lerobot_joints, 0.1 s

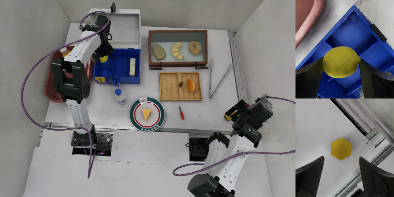R joints -39 31 24 -36 3 4, 149 -435 107, 51 -50 -70, -70 -72 0, 66. L joints -8 121 104 -57 -23 -49, 456 294 106, 29 38 -88, 72 -69 -6, 60. Camera -26 25 839, 31 0 -95, 5 -100 2
{"right_j1.pos": -38.6, "right_j2.pos": 31.5, "right_j3.pos": 23.8, "right_j4.pos": -36.4, "right_j5.pos": 3.4, "right_j6.pos": 4.2, "right_grip.pos": 76, "left_j1.pos": -8.2, "left_j2.pos": 121.3, "left_j3.pos": 104.1, "left_j4.pos": -56.6, "left_j5.pos": -23.0, "left_j6.pos": -49.2, "left_grip.pos": 70}

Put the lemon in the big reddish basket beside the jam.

{"right_j1.pos": -38.6, "right_j2.pos": 31.5, "right_j3.pos": 23.8, "right_j4.pos": -36.4, "right_j5.pos": 3.4, "right_j6.pos": 4.2, "right_grip.pos": 77, "left_j1.pos": -0.9, "left_j2.pos": 104.6, "left_j3.pos": 92.1, "left_j4.pos": -51.8, "left_j5.pos": -13.2, "left_j6.pos": -27.5, "left_grip.pos": 23}
